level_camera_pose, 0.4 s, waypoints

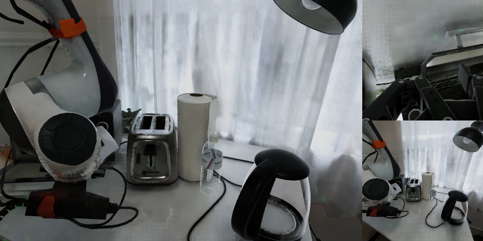R -272 337 493, -37 63 68, -93 -26 -27, 44. Camera 440, 1 33 94, 100 -4 0
R432584373463563568407474473044

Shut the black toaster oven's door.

R432588374469567567405481475045
